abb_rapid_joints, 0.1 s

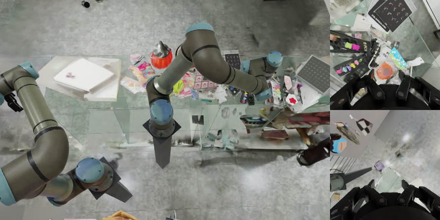R joints 263 -93 100 -97 -90 88, -475 -292 284, 0 0 -100, -100 8 0, 88. L joints 148 -63 103 -139 -84 53, 195 844 52, -3 19 -98, -11 97 20, 79. Camera 395 -108 1390, -30 27 -91, 66 75 0
T_ROB_R: MoveAbsJ [262.7,-93.4,100.4,-97.0,-90.3,87.7], vmax, fine, tool0;
T_ROB_R: g_MoveTo 87.6;
T_ROB_L: MoveAbsJ [147.8,-62.7,102.6,-139.0,-83.5,52.9], vmax, fine, tool0;
T_ROB_L: g_MoveTo 78.9;

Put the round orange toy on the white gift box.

T_ROB_L: MoveAbsJ [148.0,-61.3,102.8,-140.6,-83.5,53.1], vmax, fine, tool0;
T_ROB_L: g_MoveTo 79.6;
